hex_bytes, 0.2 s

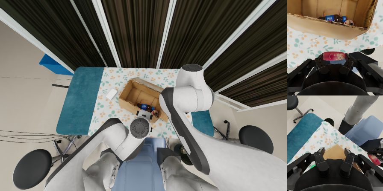R 218 577 115, 12 94 -31, -84 -7 -53, 69. L -11 663 26, 0 100 5, 96 1 -29, 74. Camera 842, 1 93 36, 100 -1 0

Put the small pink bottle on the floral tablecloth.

6E48B27F07D18EE88030179280D9608007C984D980
